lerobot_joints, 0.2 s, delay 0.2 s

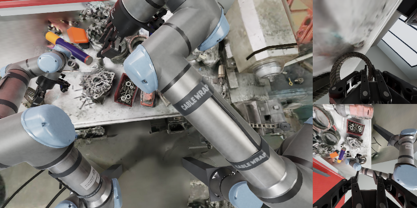R joints -48 -110 -59 -75 122 -212, 530 132 483, -8 64 -76, -98 9 18, 48. L joints -74 -130 -85 -108 142 71, 479 574 93, -70 62 -36, -68 -40 61, 20. Camera 260 20 922, 20 -6 -98, -9 -99 5
{"right_j1.pos": -48.4, "right_j2.pos": -109.8, "right_j3.pos": -59.4, "right_j4.pos": -75.1, "right_j5.pos": 122.2, "right_j6.pos": -212.2, "right_grip.pos": 55, "left_j1.pos": -73.6, "left_j2.pos": -129.9, "left_j3.pos": -84.9, "left_j4.pos": -108.5, "left_j5.pos": 142.3, "left_j6.pos": 71.1, "left_grip.pos": 23}

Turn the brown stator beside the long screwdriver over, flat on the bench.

{"right_j1.pos": -48.4, "right_j2.pos": -109.8, "right_j3.pos": -59.4, "right_j4.pos": -75.1, "right_j5.pos": 122.2, "right_j6.pos": -212.2, "right_grip.pos": 55, "left_j1.pos": -73.6, "left_j2.pos": -129.3, "left_j3.pos": -84.9, "left_j4.pos": -108.2, "left_j5.pos": 142.1, "left_j6.pos": 71.7, "left_grip.pos": 1}
